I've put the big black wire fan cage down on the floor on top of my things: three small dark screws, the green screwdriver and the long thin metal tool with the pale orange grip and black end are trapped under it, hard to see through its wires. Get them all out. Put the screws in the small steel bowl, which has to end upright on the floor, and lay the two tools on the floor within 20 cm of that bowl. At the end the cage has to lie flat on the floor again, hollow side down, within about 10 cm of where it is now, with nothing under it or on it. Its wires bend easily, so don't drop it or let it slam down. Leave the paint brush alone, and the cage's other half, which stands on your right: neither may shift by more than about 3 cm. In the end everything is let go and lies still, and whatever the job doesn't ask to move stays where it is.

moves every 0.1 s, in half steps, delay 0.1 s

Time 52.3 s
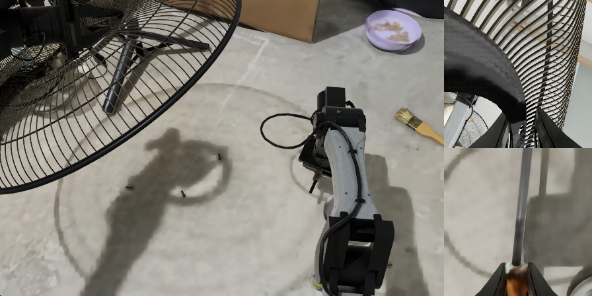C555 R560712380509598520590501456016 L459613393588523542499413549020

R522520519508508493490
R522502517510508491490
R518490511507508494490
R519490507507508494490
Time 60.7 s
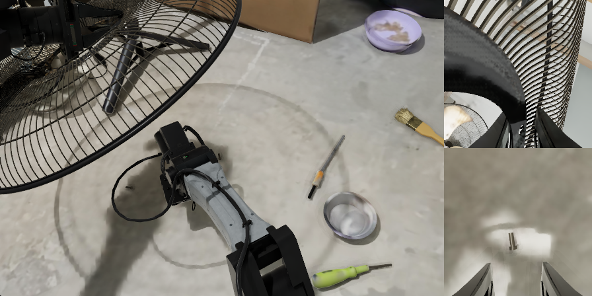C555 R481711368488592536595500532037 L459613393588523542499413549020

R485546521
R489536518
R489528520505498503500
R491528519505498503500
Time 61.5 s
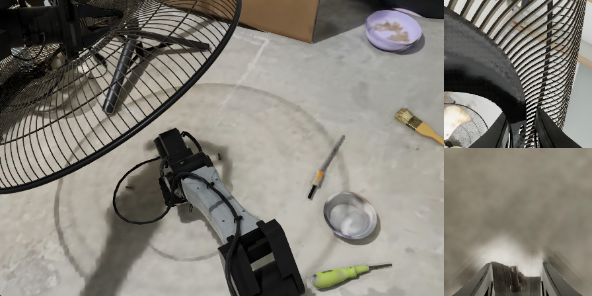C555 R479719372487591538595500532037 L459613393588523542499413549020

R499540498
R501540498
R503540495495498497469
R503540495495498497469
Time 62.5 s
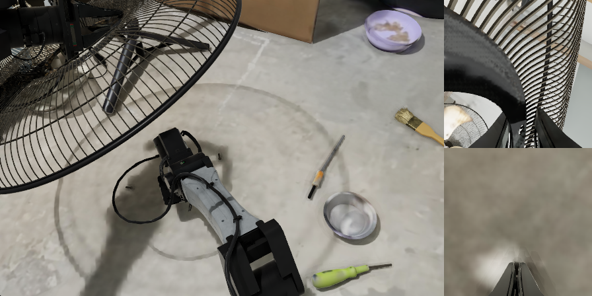C555 R478719373486591540594501533005 L459613393588523542499413549020

R505524490494498495500
R505524490494498495500
R504522491494498495500
R505522490494498495500
R506522492495500497500
R506522492495500497500
R506522492494500495500
R504522491494500495500
R505522490495500497500
R506522492495500497500
R506522492495500497500
R505522490495500497500
R508504483494500495500
R510484476493502496500
R515452466493506496500
R521418456495510497500
R538378445495512497500
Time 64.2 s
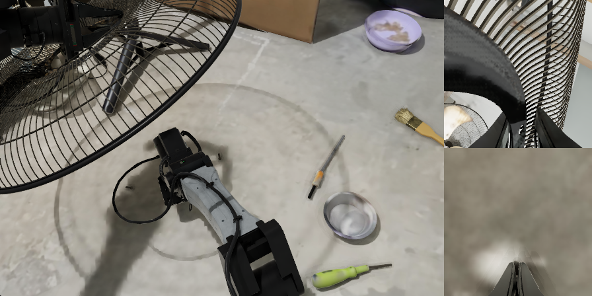C555 R479719372487592537595500532004 L459613393588523542499413549020

R548344444502514499500
R585356450504516501500
R624392453502518501500
R656446463499520498500
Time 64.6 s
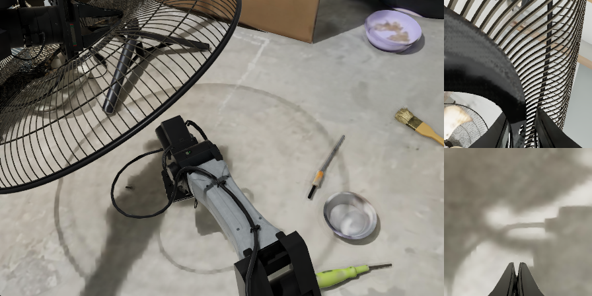C555 R485700364489592537596500528004 L459613393588523542499413549020

R670480477498518499500
R662492484500514500500
R649486490507508502500
R640476493512506505500
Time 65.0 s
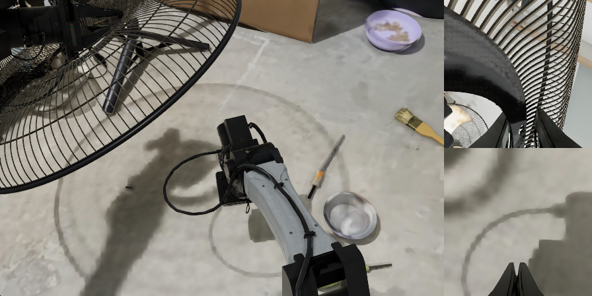C555 R515700359497595532599498514004 L459613393588523542499413549020

R638468495514504504500
R639468497514504504500
R640474495511504503500
R639480491511502501500
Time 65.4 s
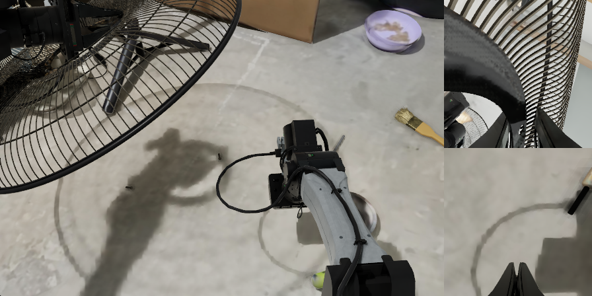C555 R541699357499594533600499506004 L459613393588523542499413549020

R638482489509502502500
R632486489509500502500
R624490491509500502500
R590514495508498500500
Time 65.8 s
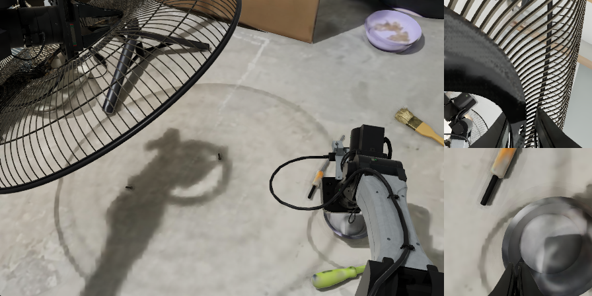C555 R566700354501594533600500498004 L459613393588523542499413549020

R561538503508494500500
R526554509506492500500
R500564506505490503500
R493542506505492503500
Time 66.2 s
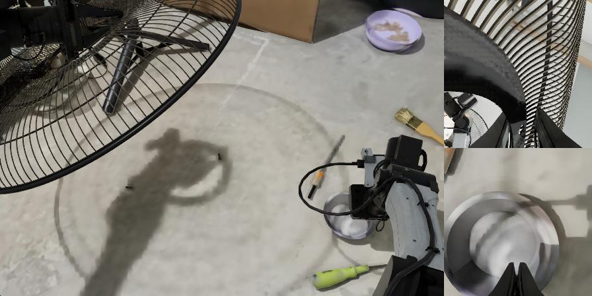C555 R578705353502594534600499497004 L459613393588523542499413549020

R495516510507494502500
R496500514508496500500
R496500509506496500500
R496500507
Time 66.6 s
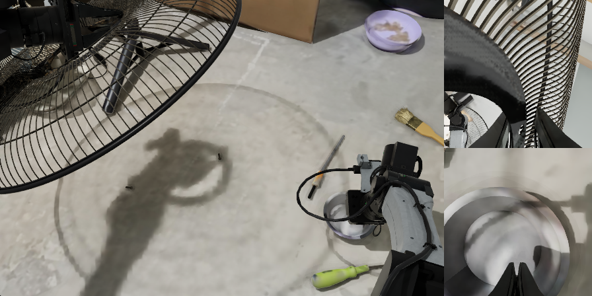C555 R577708353501594535600499498004 L459613393588523542499413549020

R497502503
R495502504
R495502504
R495502504
R497502503
R497502503
R497502503
R495502504
R495502504
R494502502
R496502501
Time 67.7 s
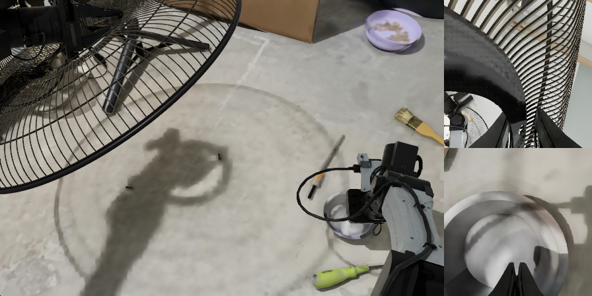C555 R577708354501593536600499499004 L459613393588523542499413549020

R496520499
R498536499
R498548499
R498552501
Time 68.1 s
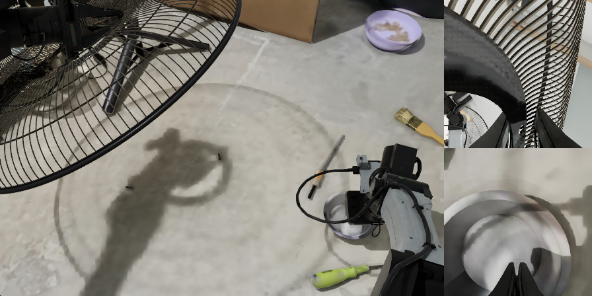C555 R577710353501593536600499499004 L459613393588523542499413549020

R497534503502498501516
R497518505504498501516
R497504505504498501511
R497502503
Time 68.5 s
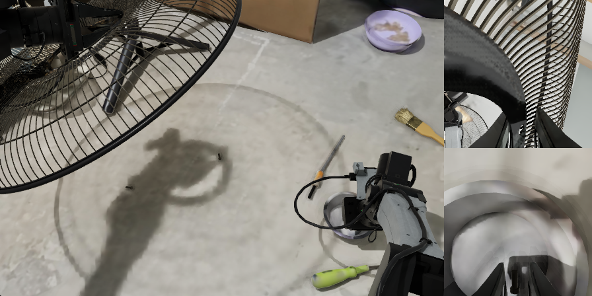C555 R577715353501594535600499499019 L459613393588523542499413549020

R496482501
R496462499
R492424500
R487390506
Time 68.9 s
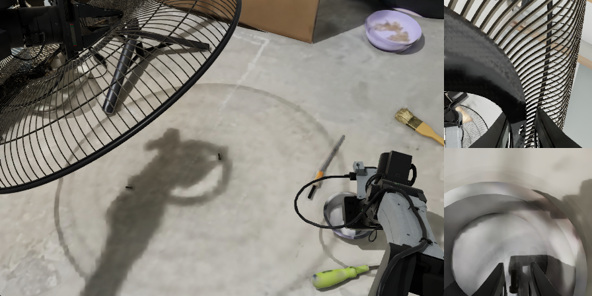C555 R577715353501594535600499500019 L459613393588523542499413549020

R448382523509496502500
R408388533515494502500
R362422542518492503506
R346450549518492505506
